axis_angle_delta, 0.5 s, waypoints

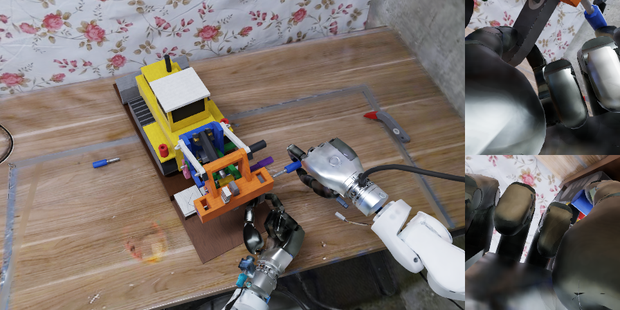R 467 -176 171, 56 41 -72, -75 -12 -65, 13, tips 54 -142 239, 54 -166 239, 48 -134 149, 70 -130 139, 78 -143 115. L 450 -91 102, 96 3 28, 4 -100 -1, 11, tips -22 146 234, -23 164 234, -7 147 143, 14 148 139, 24 161 123. Camera 64 92 893, 54 -16 -83, -29 -96 0

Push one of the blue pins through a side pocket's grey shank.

right position: 0.0 0.0 0.0; rotation: 0.25 -0.64 0.72 0.1; gripper: 0.0; ring: 0.0 0.0 0.0
left position: 0.0 0.0 1.2; rotation: 0.32 -0.94 -0.09 0.5; gripper: 0.0; thumb: 0.0 0.0 0.0; index: 0.0 0.0 0.0; middle: 0.0 0.0 0.0
